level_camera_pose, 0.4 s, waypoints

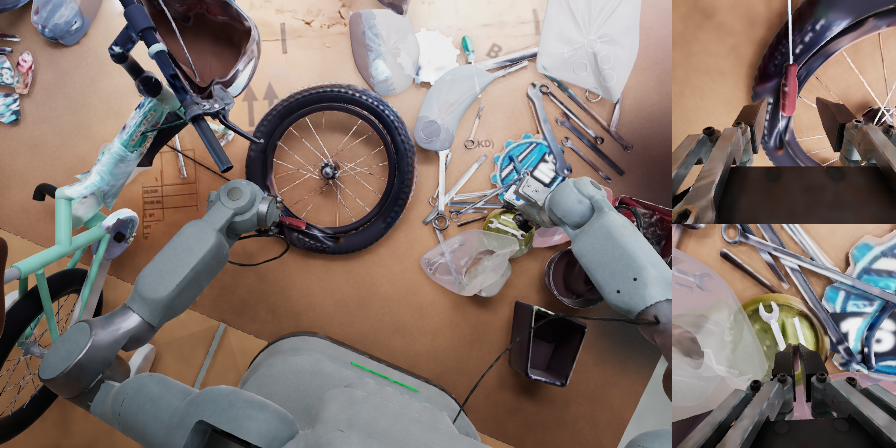R 444 1226 69, -3 100 -4, 56 5 82, 7. L -140 1169 65, 11 99 -2, 22 -1 98, 46. Camera 1304, 0 100 5, 100 0 0
R611807267497600496556505582007 L465792266511599498522499598046

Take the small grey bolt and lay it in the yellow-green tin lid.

R611815266497600495557506582000 L465802266512599498523500597046
